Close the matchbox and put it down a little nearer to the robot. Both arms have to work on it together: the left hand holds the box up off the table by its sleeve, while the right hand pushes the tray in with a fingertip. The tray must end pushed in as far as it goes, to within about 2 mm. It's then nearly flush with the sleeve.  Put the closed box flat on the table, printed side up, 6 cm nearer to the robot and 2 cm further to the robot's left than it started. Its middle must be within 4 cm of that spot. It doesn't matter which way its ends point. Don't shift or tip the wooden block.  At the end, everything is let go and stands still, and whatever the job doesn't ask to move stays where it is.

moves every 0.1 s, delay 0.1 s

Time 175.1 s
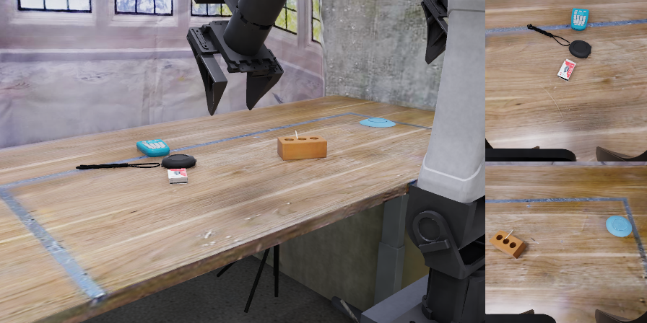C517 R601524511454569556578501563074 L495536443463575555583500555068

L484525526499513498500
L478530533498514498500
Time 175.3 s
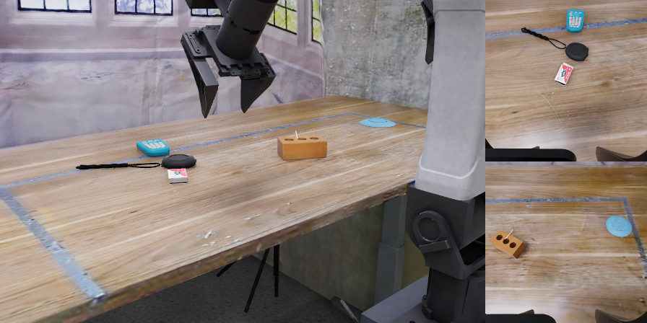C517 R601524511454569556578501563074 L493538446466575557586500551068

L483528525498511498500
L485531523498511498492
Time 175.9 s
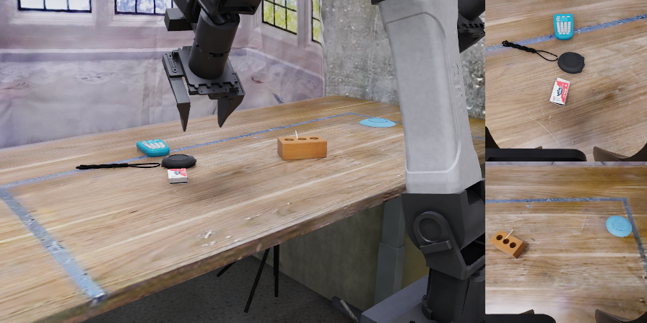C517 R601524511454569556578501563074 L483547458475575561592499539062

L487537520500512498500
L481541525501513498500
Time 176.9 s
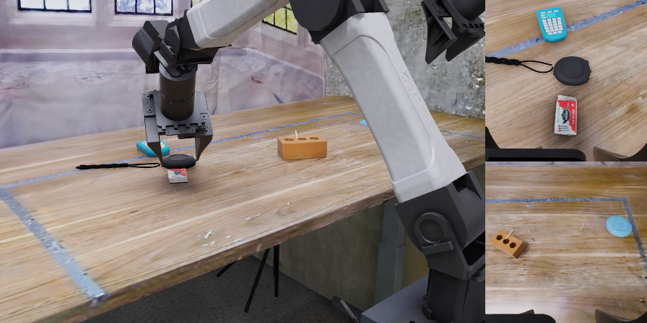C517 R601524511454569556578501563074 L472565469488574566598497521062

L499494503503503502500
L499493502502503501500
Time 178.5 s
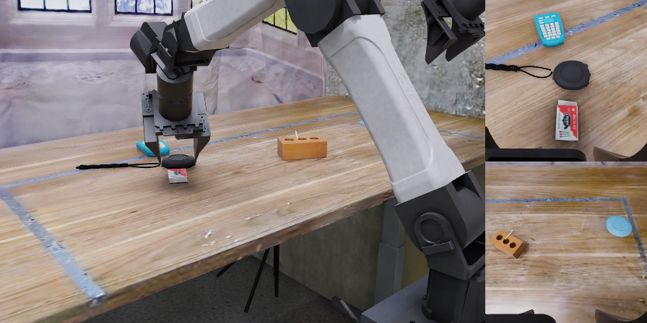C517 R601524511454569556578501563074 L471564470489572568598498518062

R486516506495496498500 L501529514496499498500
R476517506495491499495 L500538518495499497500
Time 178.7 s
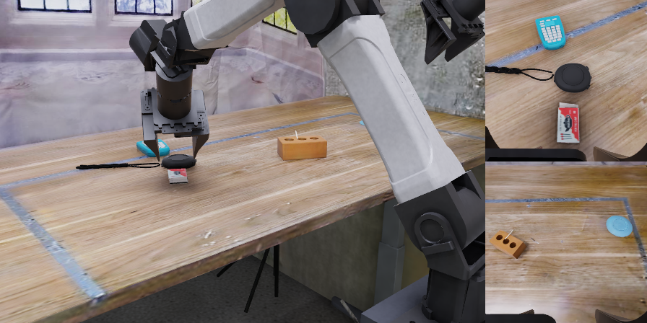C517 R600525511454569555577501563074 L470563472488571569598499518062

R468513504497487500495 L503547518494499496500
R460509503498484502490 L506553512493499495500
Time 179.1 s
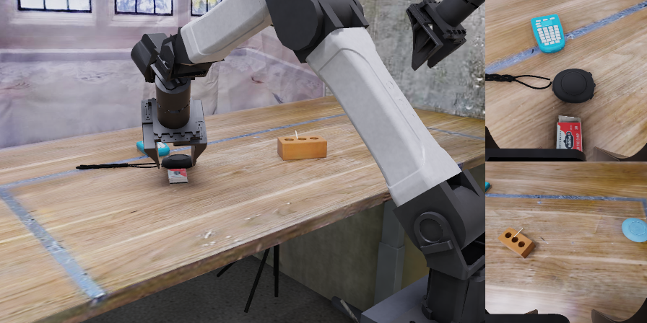C517 R592528512449571548571503570060 L470570477489572568598498517062

R458510501499482504500 L510544498495500494500
R458511500499482503491 L508543495495500495500
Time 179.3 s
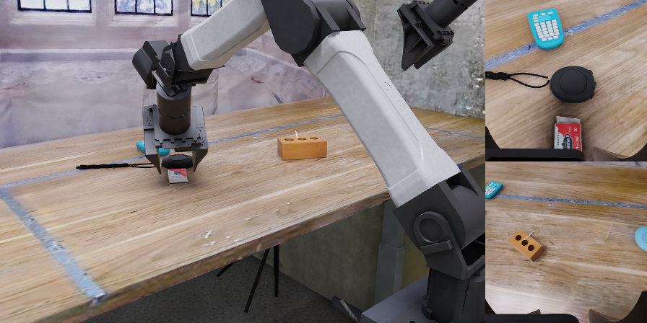C517 R586528513444570544565505576054 L470573478489573568598498517062

R457511499499482503500 L507543492495499495500
R457511498499482504490 L508543491495499495500
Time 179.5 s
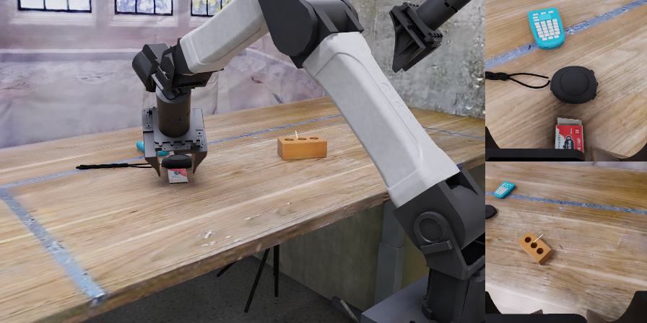C517 R582529513440569541561506579053 L469574479489572568598498517062

R457511497499482504500 L509544490494500494500
R458513496500482504491 L509543490494500494495
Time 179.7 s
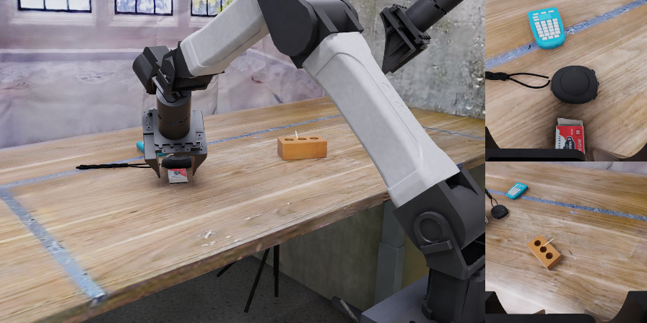C517 R575530512435568534553508585042 L469575479489572569598499517062

R458513495500482504500 L509541490494500494495
R459515493500482504490 L510540490494500494490
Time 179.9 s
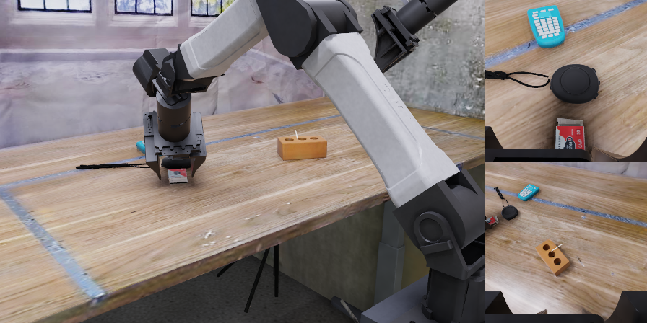C517 R569531512431566529546509589037 L469576479489572569598499517056

R459515492499482504500 L511540490494500494490
R459515491499482504491 L512540490493500494490
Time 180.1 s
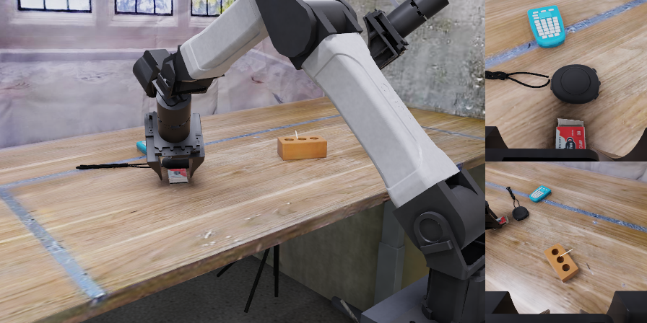C517 R565532511428565525540509591035 L469576479488571569598499517053

R459516490500482504500 L512539490493500493490
R460517489500482504490 L511527489493500493490
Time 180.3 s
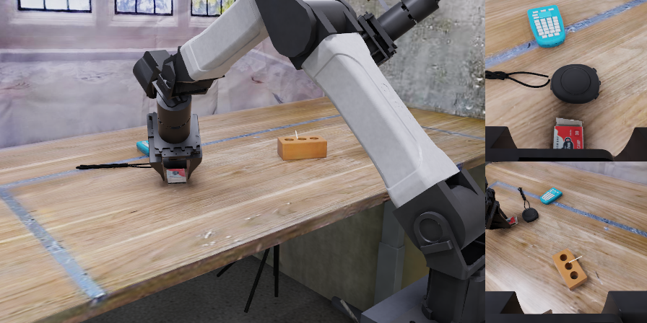C517 R558533509425563518531510595026 L469576479488571569598499517040

R461518488500482504500 L511516488493499493490
R462519487499483504491 L512515488493500493495
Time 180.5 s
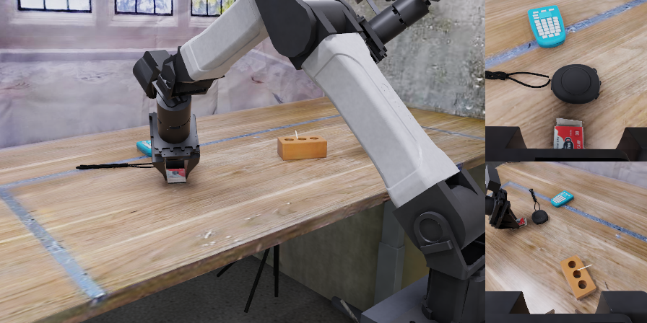C517 R552535507422562512523511597020 L469576479488571569598499517035

R463519486499483504500 L512514489493500493495
R463520484499483504491 L511509487493499494495
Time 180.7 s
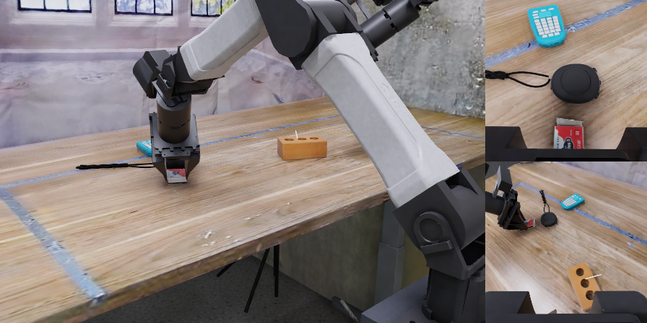C517 R547536506420560506515511598015 L469576479488572569598499517034

R464521483500482505500 L510504486492498495505
R464522482500482505494 L522499482492502494500
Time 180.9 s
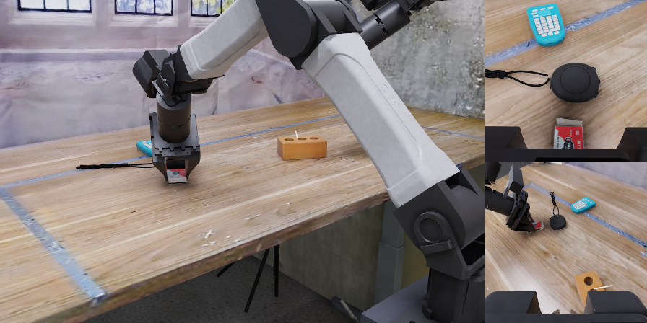C517 R542538503418558500508512599008 L469576479489572569598499517034

R465523482500482505500 L535494478492506492500
R466523481500483505495 L539487473493513492500
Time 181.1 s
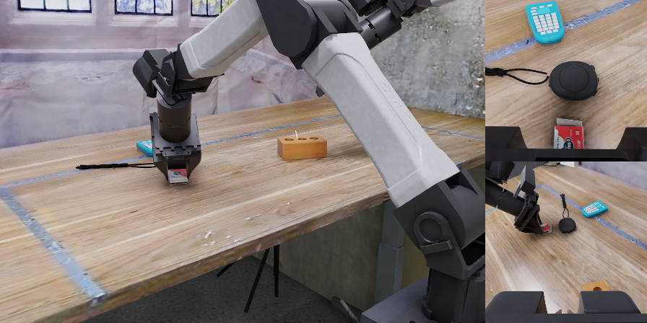C517 R537540501417556493500511599003 L470575477490573567598498517034

R467523480500483505500 L541483471495520493500
R468523478499483505500 L543484471496525493500
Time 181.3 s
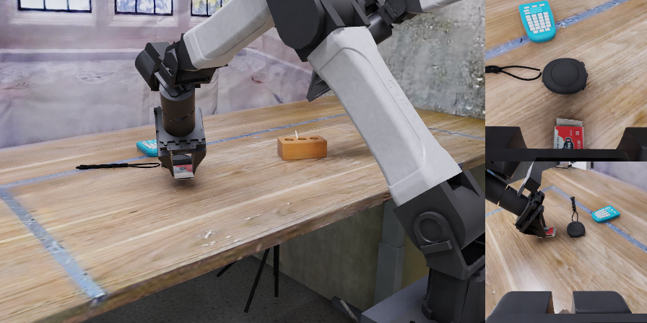C517 R533542498417554487492511599000 L474571475494574567599496512034

R469524478499482505500 L546489469496527493500
R470525477499482505505 L546489471496528494500
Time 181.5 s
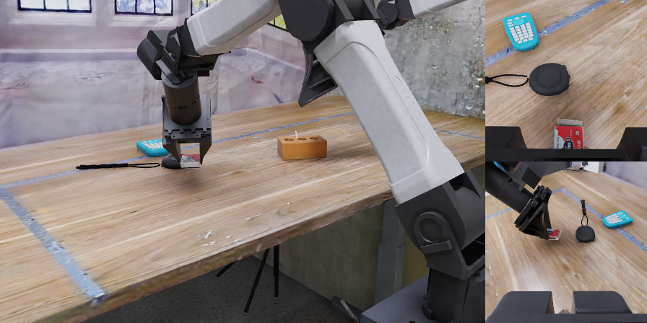C517 R529544496416552482486511598000 L477567474500573568600497504034

R472527476499483505500 L544485472497528495500
R473528474499483505500 L547485473497530495500
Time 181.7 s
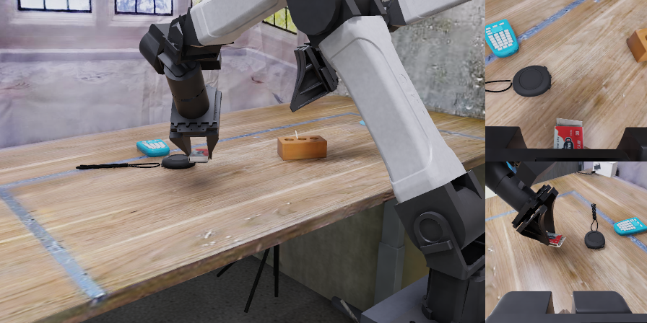C517 R524546492417549474476510597000 L483563471511573568599496488034

R474529473499483505500 L551484475498531495500
R475528473499483506500 L550483475498531496500
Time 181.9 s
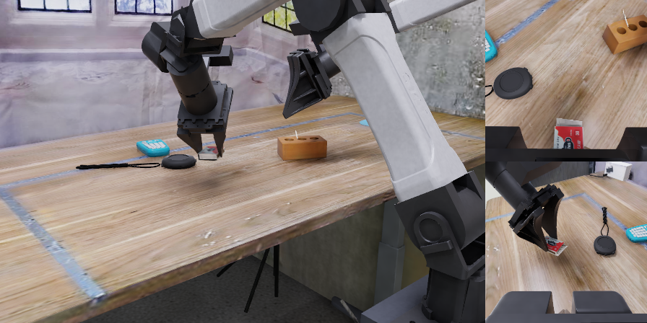C517 R520549488417546468469510594000 L488561468521573565597495475034

R476528473499483506500 L549482473499530496500
R480527474499484505500 L546482475499528496500
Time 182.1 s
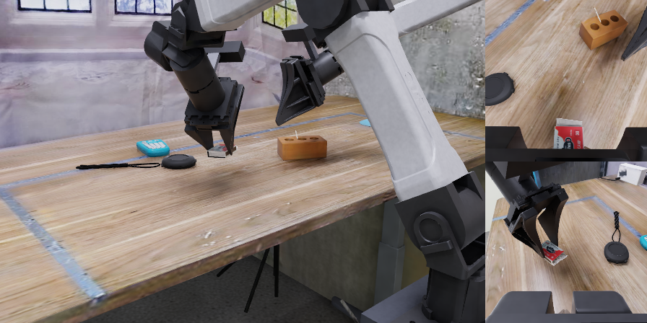C517 R517551485419544462461509592000 L493559465530573562592494462034

R482526476499486505500 L543483477499525496500
R489522483499490503500 L533488483499518496500
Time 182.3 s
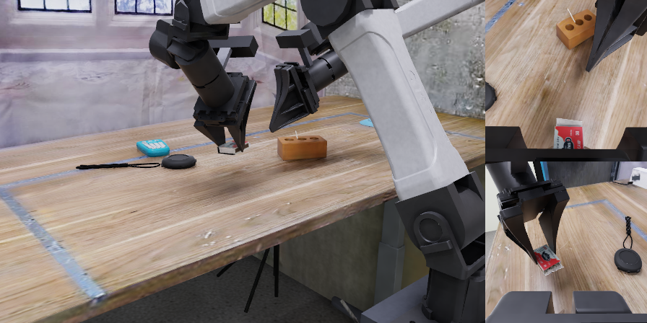C517 R514554481420541456455508589000 L498557463538573558587494451034

R492519487499492502500 L527491485499514496500
R493518490499493502500 L523492487499511496500
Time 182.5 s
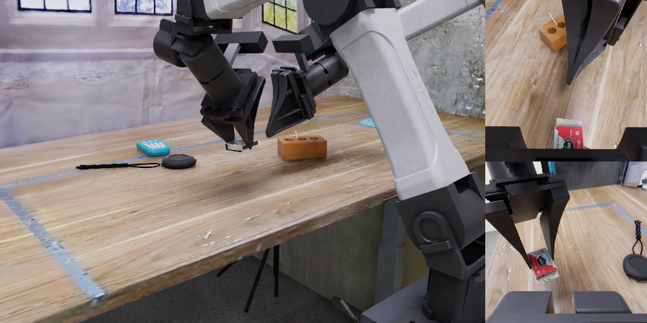C517 R512555479422540452451507587000 L501556461543572554582494444034

R494512492500494502500 L516492492500508498500
R496509493500496502500 L510492496501506499500
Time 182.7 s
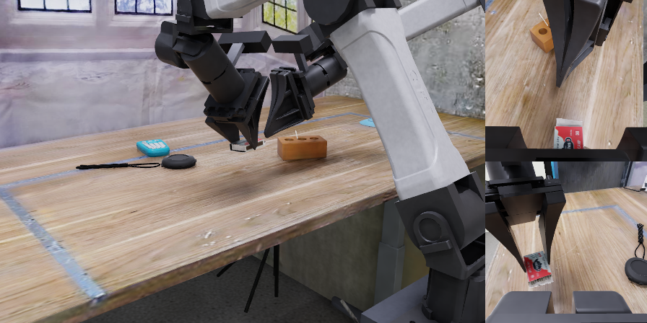C517 R512555478422539451450506586000 L503555460545572553580493441034

R498506493500497501500 L506493499502504500500
R498504494 L505493500
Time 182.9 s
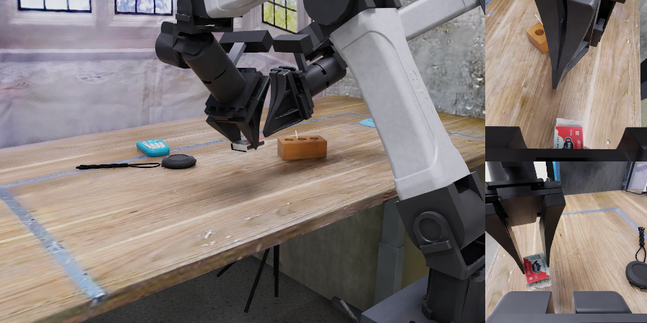C517 R511554478422538450448505585000 L503555460546572552579494439034

R499502495500497501500 L504494500501502500500
R499500495 L503494501502501500500
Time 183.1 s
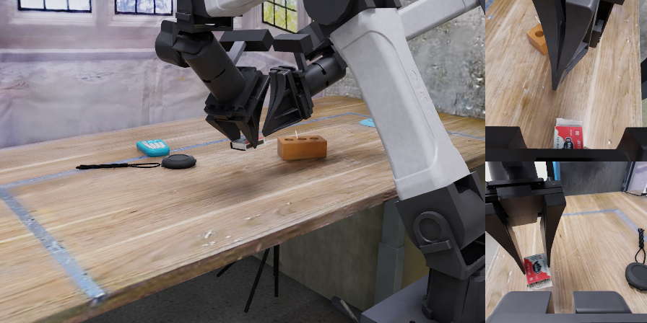C517 R511554478422537450448504585000 L503555460546571553578495438034

R499497495500497502500 L502495501
R499495495 L501496501502501500500
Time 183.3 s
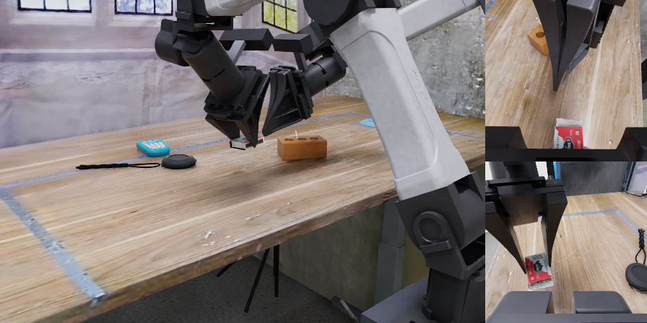C517 R511554478422537450448504585000 L503554460546571553578495438034

R500496495 L501496501
R500497496 L501496501
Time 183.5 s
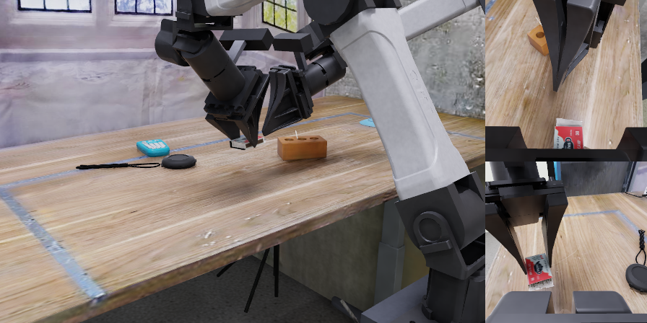C517 R511554477422537450448504585000 L503554460546571553578496438034

R499497496 L502496502
R499497496 L502496502
R499497496 L502496501
R500497496 L501496501
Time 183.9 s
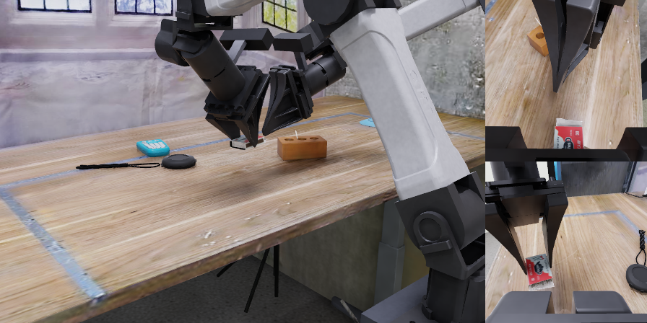C517 R511554477422537450447504585000 L503554460546571553578496438034

R500497496 L501496501
R499497496 L501496501
R499497497 L501496501
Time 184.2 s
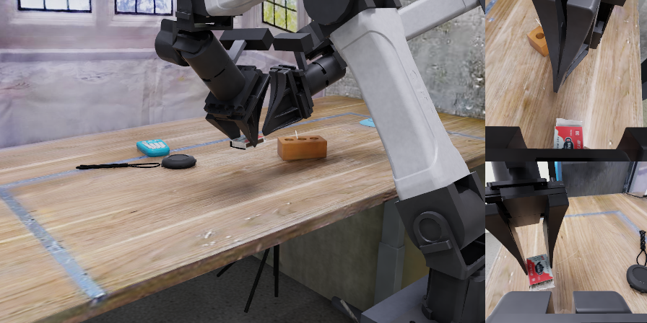C517 R511553477422536449447504585000 L503554461546571553578496437034

R499497497 L501496501
R500498497 L501497501
R500499497 L501498500
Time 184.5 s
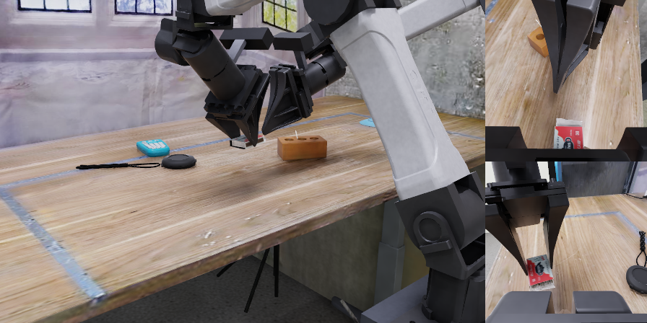C517 R510553477422536449447504585000 L503554461546571553578496437034

R500499497 L501498499
R500499497 L501498499
R500499497
R500499497
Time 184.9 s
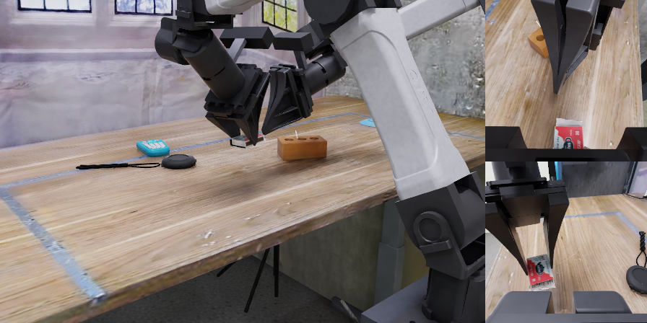C517 R510553477422536449447504585000 L503554461546570554578497437034

R500499497
R500499497
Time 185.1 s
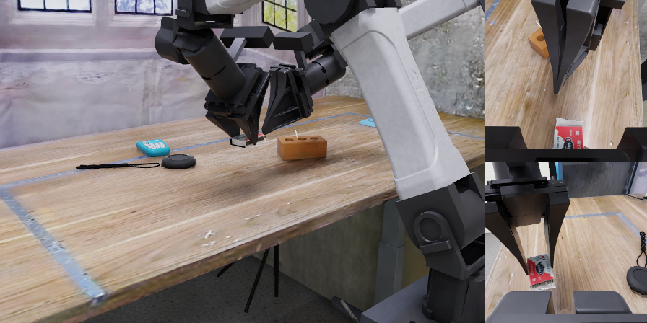C517 R510553477422536449446504584000 L503553461546570554578497437034

R500499498
hold
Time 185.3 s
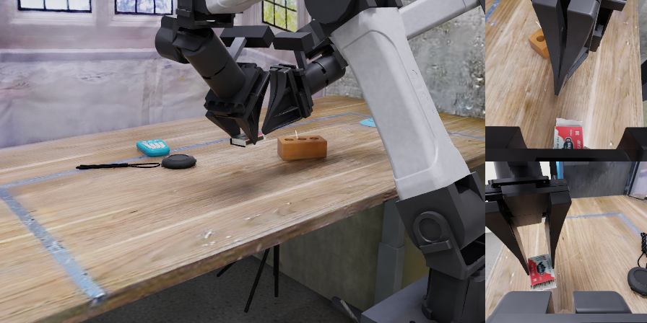C517 R510553477422536449446504584000 L503553461546570554578497437034

hold
hold
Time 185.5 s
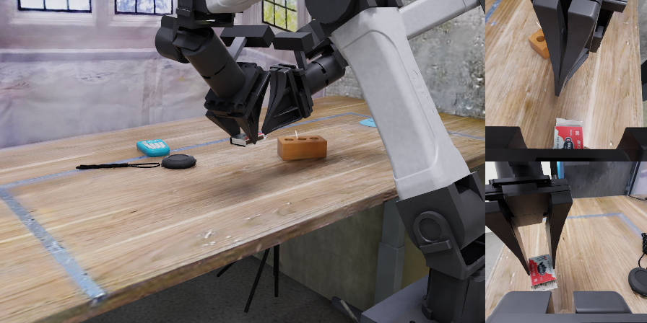C517 R510553476422536448446504584000 L503553461546570554578497437034

R499499498501500500507 L500501499499500500507
R498499495
R495500494502501500500
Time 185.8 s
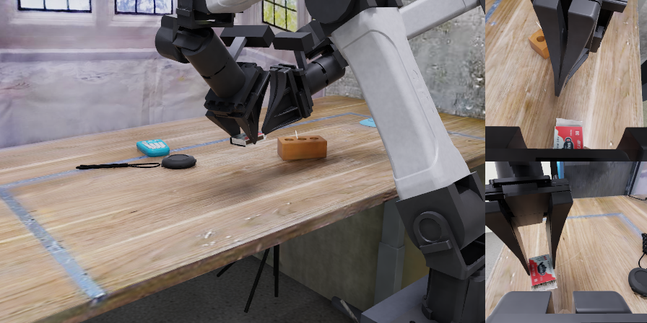C517 R510553476422536448446503584000 L503553461546570554578497437034

R492501493504502500500
R490501494505503501500
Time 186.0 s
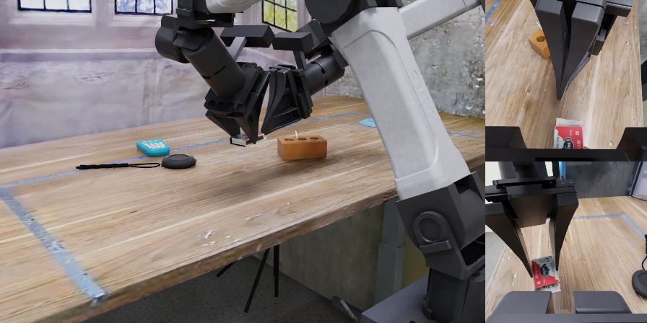C517 R510553474423536447444503583000 L503553461546570554578497437034

R489500495506504501500
R490500496506504501500
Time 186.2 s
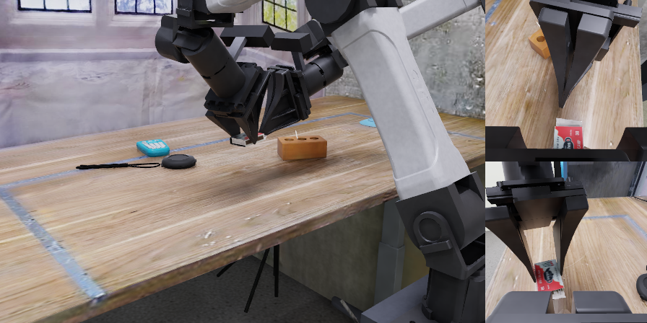C517 R509553472423536447444502583000 L503553461546570554578497437034

R491500497505504501500
R491499495505503501500 L502500501500500499500
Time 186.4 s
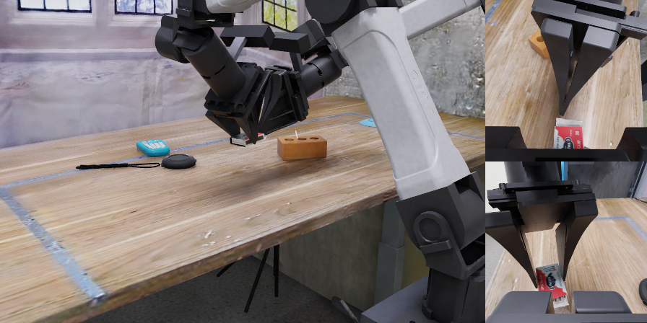C517 R507553470423537448444500583000 L503553461546570554578497437035

R490498492505502502500 L504499503501501499500
R488497487505501503500 L508498505502501498500
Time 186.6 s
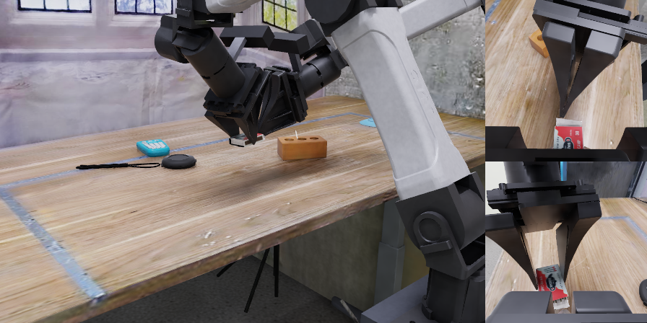C517 R507553469423538449444499583000 L502553461546571554578497437035

R487495481504499504500 L511496508504502496500
R487493477503497505500 L515494511505503495500
